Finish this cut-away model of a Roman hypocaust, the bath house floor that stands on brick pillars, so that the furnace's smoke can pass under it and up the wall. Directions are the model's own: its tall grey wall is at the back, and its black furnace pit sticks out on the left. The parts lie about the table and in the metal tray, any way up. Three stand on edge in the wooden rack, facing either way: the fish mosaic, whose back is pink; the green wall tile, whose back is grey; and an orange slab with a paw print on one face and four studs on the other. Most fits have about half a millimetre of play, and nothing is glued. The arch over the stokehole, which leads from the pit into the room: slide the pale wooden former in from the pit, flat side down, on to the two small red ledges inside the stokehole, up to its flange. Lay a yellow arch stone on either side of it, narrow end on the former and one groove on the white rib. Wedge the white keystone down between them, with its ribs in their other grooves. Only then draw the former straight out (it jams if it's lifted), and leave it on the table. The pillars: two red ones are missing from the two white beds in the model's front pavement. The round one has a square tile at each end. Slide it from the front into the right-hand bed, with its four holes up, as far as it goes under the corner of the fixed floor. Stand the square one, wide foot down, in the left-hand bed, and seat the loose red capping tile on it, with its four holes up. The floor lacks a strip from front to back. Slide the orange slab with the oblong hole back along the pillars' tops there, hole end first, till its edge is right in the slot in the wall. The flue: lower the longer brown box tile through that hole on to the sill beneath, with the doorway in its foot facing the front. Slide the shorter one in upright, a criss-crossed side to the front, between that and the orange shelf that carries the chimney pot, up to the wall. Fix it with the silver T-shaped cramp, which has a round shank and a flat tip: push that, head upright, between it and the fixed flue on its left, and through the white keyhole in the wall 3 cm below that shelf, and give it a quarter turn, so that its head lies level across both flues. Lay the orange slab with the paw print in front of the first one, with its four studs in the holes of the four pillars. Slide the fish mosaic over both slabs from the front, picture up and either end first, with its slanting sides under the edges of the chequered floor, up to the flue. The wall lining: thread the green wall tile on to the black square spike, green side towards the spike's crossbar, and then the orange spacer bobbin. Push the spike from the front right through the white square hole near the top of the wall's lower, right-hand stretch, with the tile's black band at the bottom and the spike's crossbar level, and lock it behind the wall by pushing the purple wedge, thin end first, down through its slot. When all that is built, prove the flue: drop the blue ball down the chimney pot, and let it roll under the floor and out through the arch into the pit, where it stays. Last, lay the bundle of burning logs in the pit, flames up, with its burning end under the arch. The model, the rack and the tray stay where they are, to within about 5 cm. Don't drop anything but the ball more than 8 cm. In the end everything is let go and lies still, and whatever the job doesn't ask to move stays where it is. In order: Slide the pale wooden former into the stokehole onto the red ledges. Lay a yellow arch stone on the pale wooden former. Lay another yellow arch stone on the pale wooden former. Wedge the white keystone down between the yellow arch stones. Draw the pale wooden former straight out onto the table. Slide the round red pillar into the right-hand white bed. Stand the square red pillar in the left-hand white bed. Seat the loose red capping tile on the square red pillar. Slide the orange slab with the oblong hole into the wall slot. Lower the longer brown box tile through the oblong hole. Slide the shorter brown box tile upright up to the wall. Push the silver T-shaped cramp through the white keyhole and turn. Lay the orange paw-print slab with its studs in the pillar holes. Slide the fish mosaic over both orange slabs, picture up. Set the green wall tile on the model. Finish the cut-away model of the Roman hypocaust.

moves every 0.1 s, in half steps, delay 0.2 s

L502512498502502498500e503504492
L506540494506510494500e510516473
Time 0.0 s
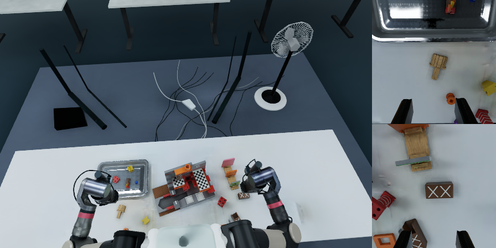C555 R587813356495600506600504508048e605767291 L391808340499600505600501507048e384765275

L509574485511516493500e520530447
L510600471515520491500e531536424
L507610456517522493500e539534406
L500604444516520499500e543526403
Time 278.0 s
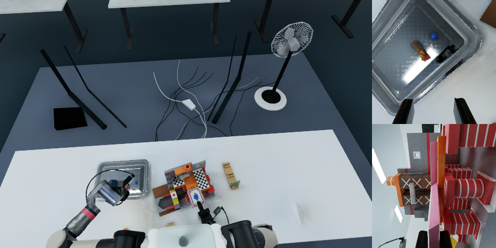C555 R514825343461500592500600500010e587783288 L404813356497594535576525439046e375746278

R497500516
R497500514
R497500514
R499500512
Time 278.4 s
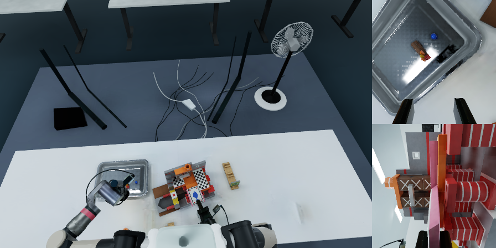C555 R513825345461500592500600500010e587783289 L404813356497594535576525439046e375746278

R499500512
R499500510
R499500510
R499500510
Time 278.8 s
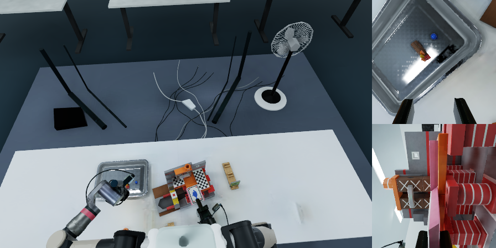C555 R513825347461500592500600500010e586783290 L404813356497594535576525439046e375746278

R499500510
R499500508
R499500508
R499500508
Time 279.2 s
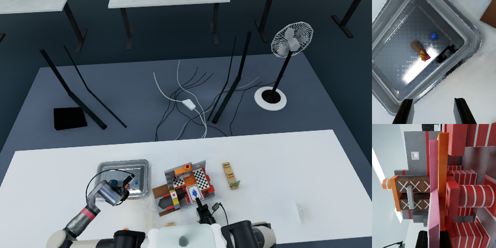C555 R512825348461500592500600500010e586783290 L404813356497594535576525439046e375746278

R499500508
R499500508
R499500510
R499500510
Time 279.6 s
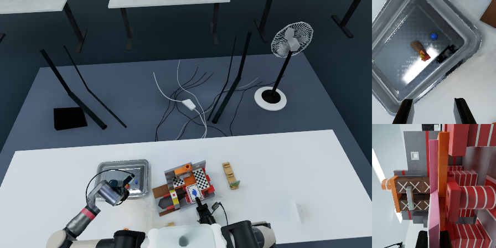C555 R512825348461500592500600500010e586784291 L404813356497594535576525439046e375746278

R499500508
R499500508
R499500508
R502500506
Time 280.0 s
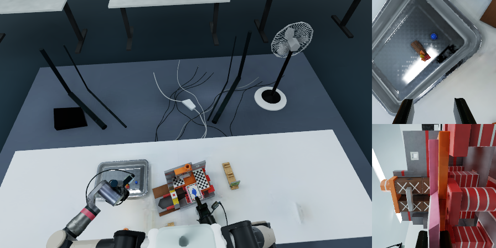C555 R511825349461500592500600500010e586784291 L404813356497594535576525439046e375746278

R502500504
R502500504
R502500504
R502500504
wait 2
R500500502500500500514
R500500500500500500508
R500500498500500500506
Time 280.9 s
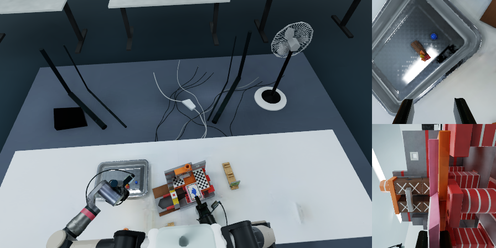C555 R511825350461500592500600500011e585784292 L404813356497594535576525439046e375746278

R498500496
R498500496
R498500496
R498500496
R498500496
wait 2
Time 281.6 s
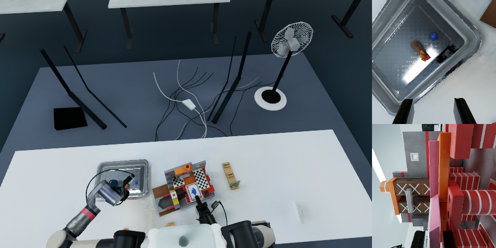C555 R511825350461500592500600500018e586784291 L404813356497594535576525439046e375746278

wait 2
R503500492
R505500484
R507502482
R509502483
R509500483
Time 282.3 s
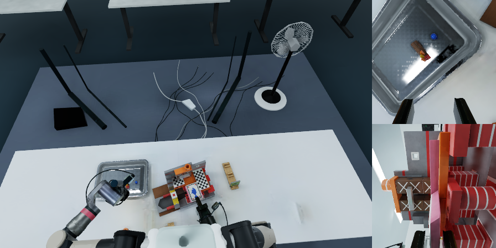C555 R512825348461500592500600500018e586783290 L404813356497594535576525439046e375746278

R507500480
R505500488
R498494494
R492486495
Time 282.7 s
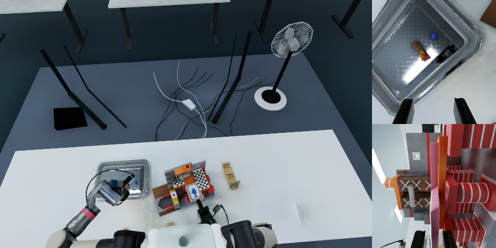C555 R514825344461500592500600500018e587783289 L404813356497594535576525439046e375746278

R490484493
R490486493
R490486493
R494492496
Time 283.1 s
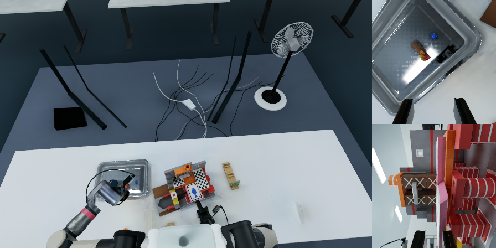C555 R512822343461500592500600500018e588783288 L404813356497594535576525439046e375746278

R496498506
R495500516
R492498522
R492498522
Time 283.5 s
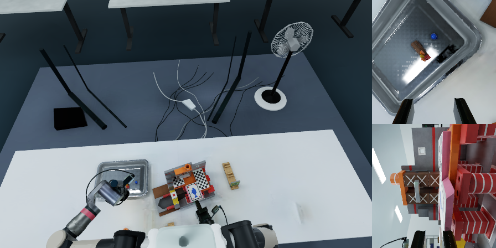C555 R511821344461500592500600500018e588783288 L404813356497594535576525439046e375746278

R493500518
R493500518
R493498514
R495498514
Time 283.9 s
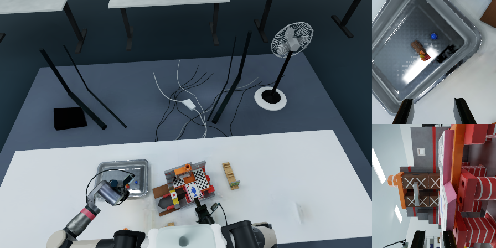C555 R510821347461500592500600500018e587783290 L404813356497594535576525439046e375746278

R495498512
R495498514
R495500512
R495500512
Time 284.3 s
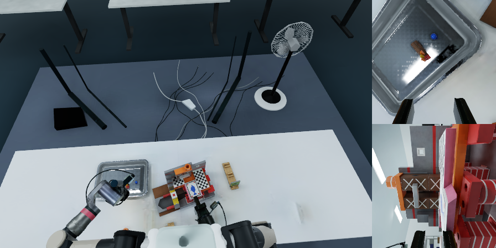C555 R509821349461500592500600500018e586783291 L404813356497594535576525439046e375746278

R495500510
R495498510
R495498508
R495498508
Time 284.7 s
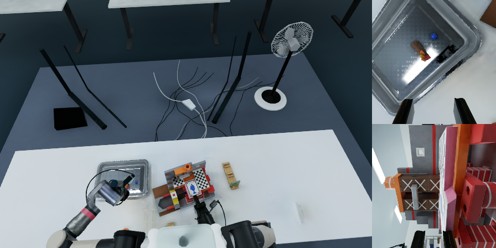C555 R509821350461500592500600500018e586783292 L404813356497594535576525439046e375746278

R495500508
R497500508
R497500508
R497498508
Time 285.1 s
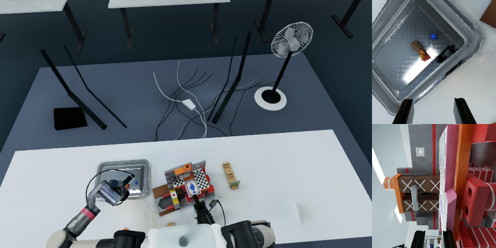C555 R508821351461500592500600500018e585783292 L404813356497594535576525439046e375746278

R497498508
R495498508
R495498508
R495500508
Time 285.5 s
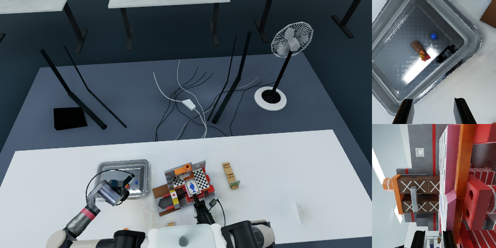C555 R508821352461500592500600500018e585783293 L404813356497594535576525439046e375746278

R497500508
R498498506
R498498504
hold
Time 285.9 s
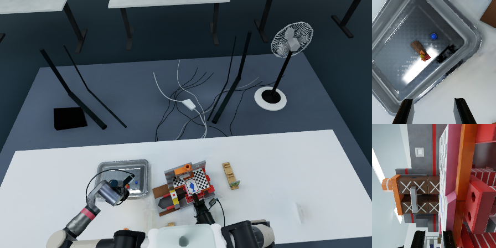C555 R508821353461500592500600500018e585784293 L404813356497594535576525439046e375746278

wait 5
R500500502
R500500504
R498500506
R498500506
R498500504
R500502504
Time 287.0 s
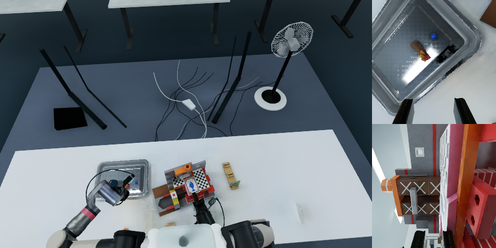C555 R507821354461500592500600500018e585784294 L404813356497594535576525439046e375746278

R500502506
R500500506
hold
R498500502
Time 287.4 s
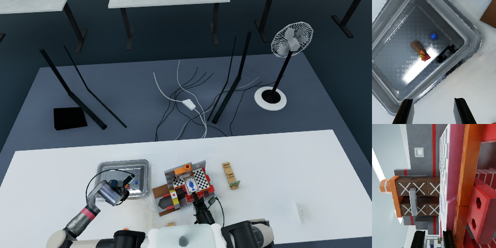C555 R507821355461500592500600500018e584784294 L404813356497594535576525439046e375746278

R498500504
R498500506
R500500506
R500500506
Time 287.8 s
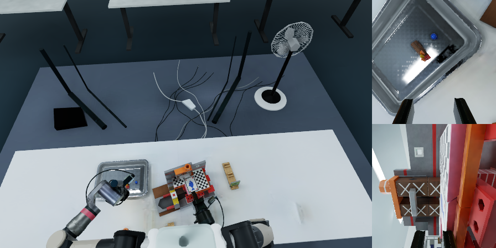C555 R507821356461500592500600500018e585783294 L404813356497594535576525439046e375746278

R500500500
hold
R500500498
hold
R510486477e515494489
R524460438e540482473
R531458428e546478467
R519480459e525488480
R507496490
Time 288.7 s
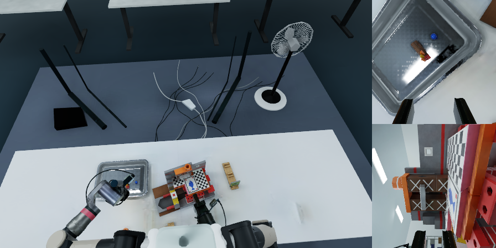C555 R510815347461499592500600500017e588782292 L404813356497594535576525439046e375746278

hold
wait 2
R506500504e502498502
R515500517496506500500e505494508
R528500536494510500500e509490519
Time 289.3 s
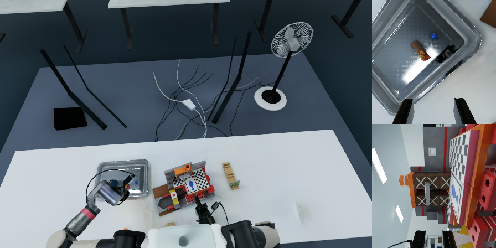C555 R511814346461500592500600500017e591780291 L404813356497594535576525439046e375746278

R538494553492514497500e514484529
R550490564490518497500e518478535
R555486570490520497500e519472541
R559484574488522497500e521468546
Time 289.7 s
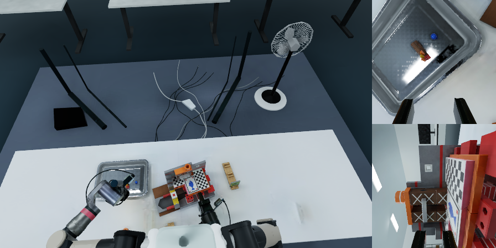C555 R518814355470507595501600493017e593777295 L404813356497594535576525439046e375746278

R561480574486522497500e521462546
R559474568484520499500e523456546
R556472562482520499500e523454544
R550470554482518497500e519452541
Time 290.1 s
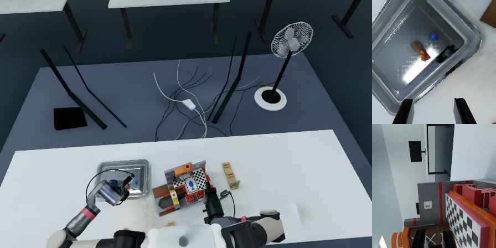C555 R531812370486519597501598481017e597770304 L404813356497594535576525439046e375746278

R543468545484516497500e517452539
R538468535484514497500e516454533
R532470526484510497500e514456527
R527474518486508499500e512460523
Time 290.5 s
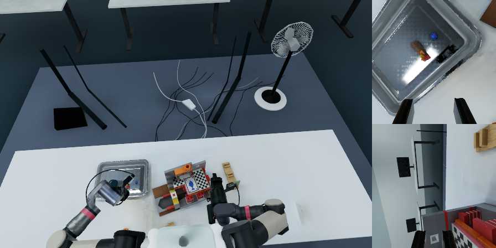C555 R540806378498532595500595468017e601761311 L404813356497594535576525439046e375746278

R521478514490506499500e509466519
R513482509492504497500e505476512
R508488505e501486508
R502492502e500496504
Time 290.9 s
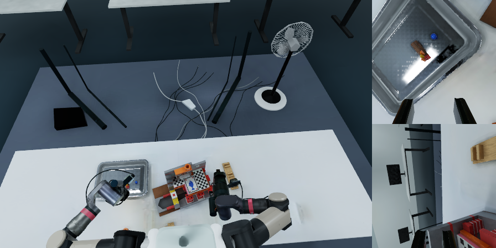C555 R545803381503541591500591459017e603755315 L404813356497594535576525439046e375746278

hold
hold
hold
hold
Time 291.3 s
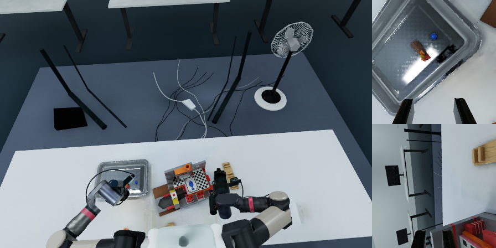C555 R545801381503541591500591459017e603753316 L404813356497594535576525439046e375746278

R506504500498502498500e500502500
R514510505494504494500e498502500
R527518514491508487500e498504502
R539524519485510481500e496504502
R549532521480512477500e496504502
R557536522476512474500e496506502
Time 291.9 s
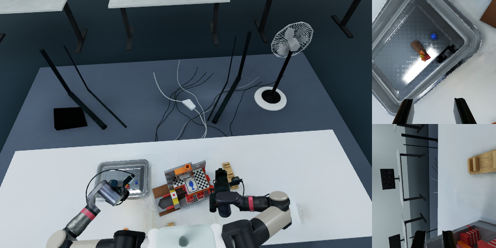C555 R550805383511547588506588452017e603754316 L404813356497594535576525439046e375746278

R563538518470512474500e496506502
R567540511464514475500e496506502
R566542505459514481500e494506502
R560542496455512487500e494506502
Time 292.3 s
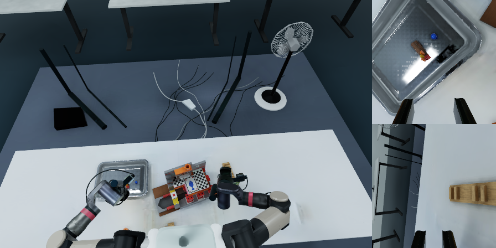C555 R563813387529561574518572433017e602755316 L404813356497594535576525439046e375746278

R553540490451508491500e494506502
R541536483450506499500e494508502
R528534476451504507500e496508500
R516528473453500515500e496506500
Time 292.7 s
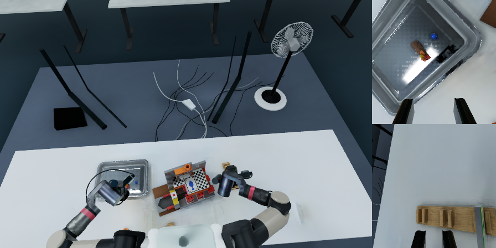C555 R574822384537581546518542411017e601756317 L404813356497594535576525439046e375746278

R504522472456496521500e498506500
R494514476462496525500e496506500
R484508477468494528500e496506500
R477502480474494528500e496504500
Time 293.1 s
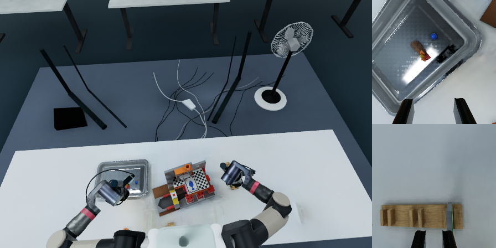C555 R575827378524595518518513402017e600757317 L404813356497594535576525439046e375746278

R477498484478494527500e498504500
R481496491484494525500e498504500
R484496495491496519500e498504498
R490498495495498512500e498502498
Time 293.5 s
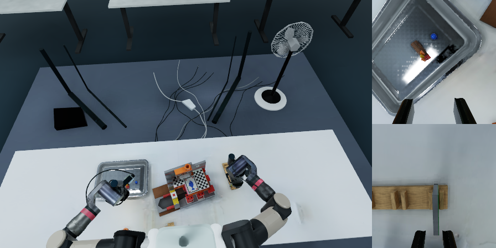C555 R571827375505600502522501402017e600758317 L404813356497594535576525439046e375746278

R494500498e498502500
hold
hold
hold
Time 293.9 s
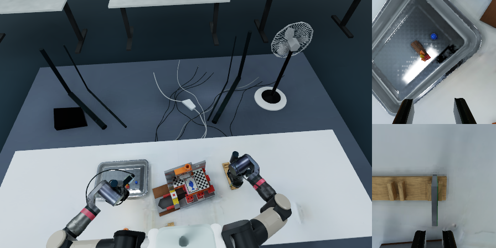C555 R570826374500600500523500403017e599758316 L404813356497594535576525439046e375746278

hold
R500508500500500500508
R500516500500500500508
R500520500500500500505
R500520500
R500520500
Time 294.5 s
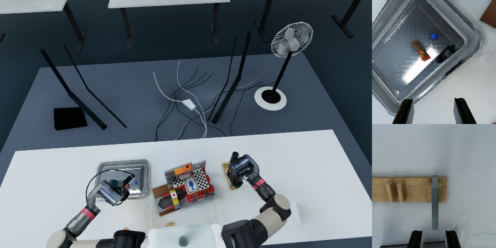C555 R570829374500600500523500403025e599759316 L404813356497594535576525439046e375746278

R498520498
R498520498
R498520500
R500520500
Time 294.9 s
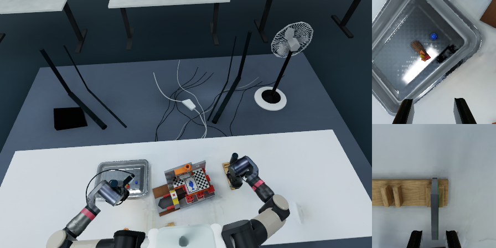C555 R570832374500600500523500403025e598760316 L404813356497594535576525439046e375746278

R500518500
R500518500
R498518500
R498514498
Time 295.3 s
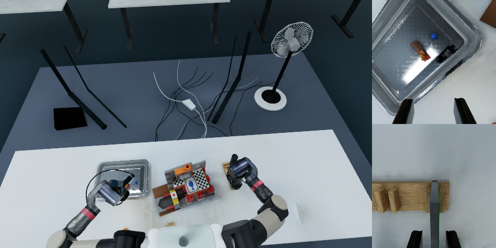C555 R570836374500600500523500403025e597762316 L404813356497594535576525439046e375746278

R498506498502500500475
R500502500502500500475
R500500502500500500487
R502500502500500500493
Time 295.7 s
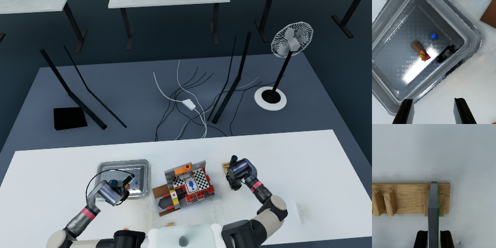C555 R569838374500600501523501403008e596763316 L404813356497594535576525439046e375746278

R500500502500500500493
R500500500500500500493
R500492500
R500486500
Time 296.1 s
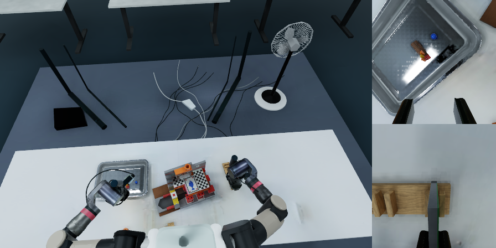C555 R570838374500600501523501403008e597762316 L404813356497594535576525439046e375746278

R500480500
R500478502
R500478502
R502478502
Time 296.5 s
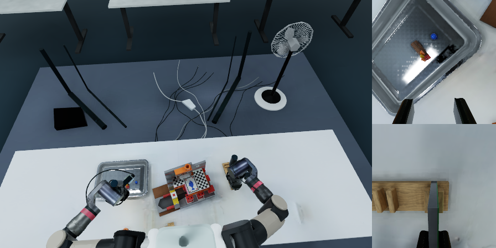C555 R570835374500600500523501403008e597761316 L404813356497594535576525439046e375746278

R502480502
R502488502
R500494502
hold
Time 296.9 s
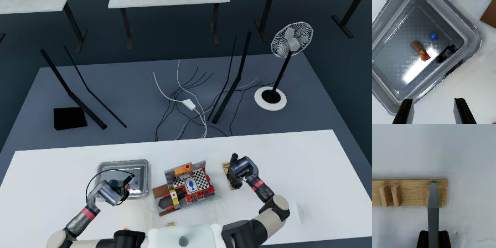C555 R570831374500600501523501403008e598760316 L404813356497594535576525439046e375746278

hold
R484490505504494504493e500498502
R441466512511478513493e500498504
R386434518520458525493e498498506
R345404511528442534493e495498510
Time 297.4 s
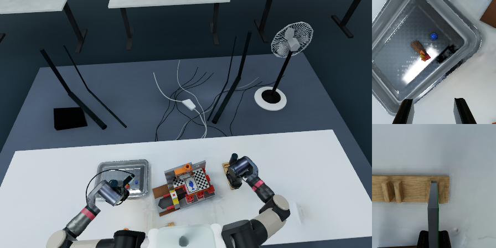C555 R565829375496600503529505405008e598760316 L404813356497594535576525439046e375746278

R326378492533430538493e493496510
R326364468538424537493e495496510
R343366447540426533493e495496510
R372380433536434529493e495496508
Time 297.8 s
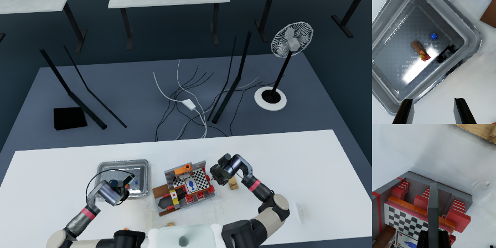C555 R531805373466593516565536433008e598759318 L404813356497594535576525439046e375746278

R408406435529448522493e498498506
R447442458517468513493e498498504
R479476483508488505493e498500502
R494494498
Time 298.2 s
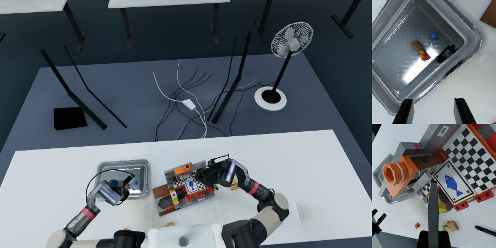C555 R511786361445582517577557470008e597759319 L404813356497594535576525439046e375746278

hold
hold
hold
R488510495498500506493e496512494
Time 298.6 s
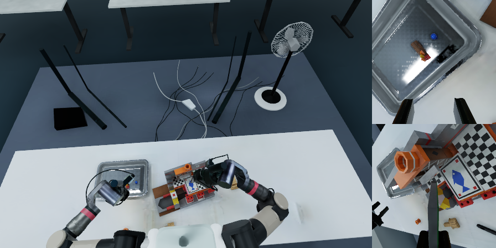C555 R510786360445582517577557471008e596761318 L404813356497594535576525439046e375746278

R457538483493498518493e481542481
R418574462486496529493e463576459
R386596440481496539493e444600436
R369596423481500545493e434604415
R368580415483506547493e427594401
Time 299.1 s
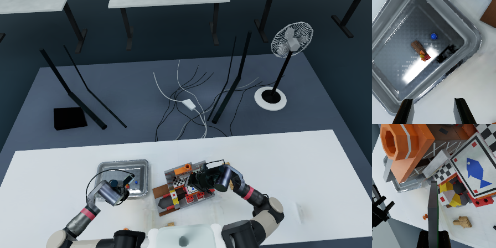C555 R495798354430571511565569469008e590771311 L404813356497594535576525439046e375746278

R378558415487508541493e427576399
R403536429490508531493e438552415
R437516455495506520493e458528445
R475506482497504508493e484510477
